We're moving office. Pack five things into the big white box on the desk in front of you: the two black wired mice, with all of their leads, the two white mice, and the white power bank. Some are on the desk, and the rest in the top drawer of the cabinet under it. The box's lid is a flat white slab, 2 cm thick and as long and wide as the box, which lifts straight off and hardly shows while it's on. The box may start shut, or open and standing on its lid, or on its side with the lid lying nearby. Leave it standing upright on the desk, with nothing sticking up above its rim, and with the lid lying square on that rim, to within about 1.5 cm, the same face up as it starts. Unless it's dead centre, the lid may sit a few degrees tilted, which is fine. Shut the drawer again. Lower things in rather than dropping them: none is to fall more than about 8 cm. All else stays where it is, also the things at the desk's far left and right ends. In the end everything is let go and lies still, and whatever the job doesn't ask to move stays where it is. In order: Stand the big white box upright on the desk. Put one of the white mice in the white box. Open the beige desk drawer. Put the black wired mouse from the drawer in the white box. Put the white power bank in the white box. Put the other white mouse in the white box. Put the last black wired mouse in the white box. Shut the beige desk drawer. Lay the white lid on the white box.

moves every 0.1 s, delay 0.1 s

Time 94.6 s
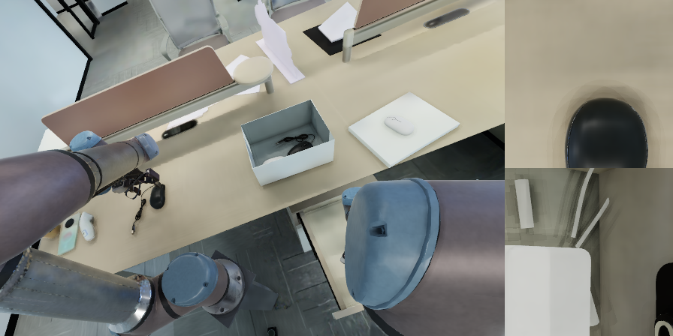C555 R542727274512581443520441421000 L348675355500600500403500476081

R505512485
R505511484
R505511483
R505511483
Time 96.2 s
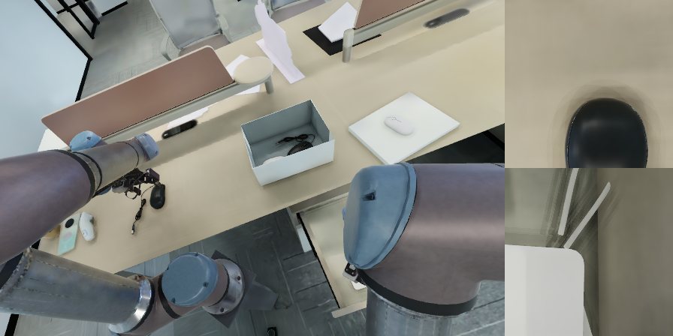C555 R543737268514581442520441422000 L348675355500600500403500476081

R496501519
R496500520
R496500520
R495500520
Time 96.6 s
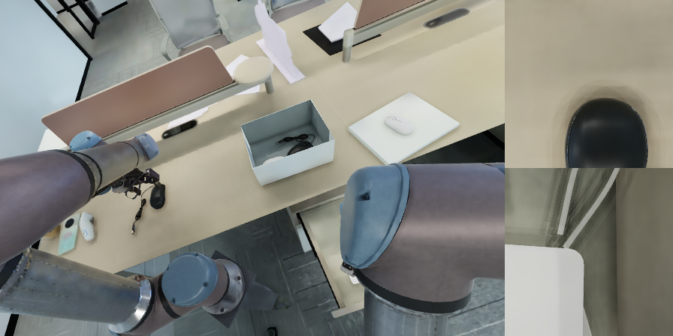C555 R542737272514581442520441422000 L348675355500600500403500476081

R497494515
R498489509
R499484505502500501500
R500480503503500502500
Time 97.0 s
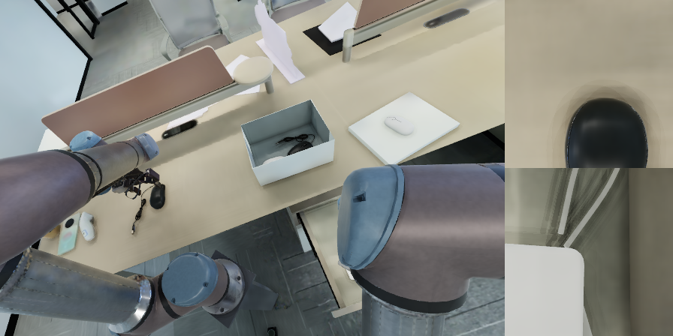C555 R541736275514581442520441422000 L348675355500600500403500476081

R499481506508501507500
R498483509513502511500
R497487513517503514500
R497490514518504516500
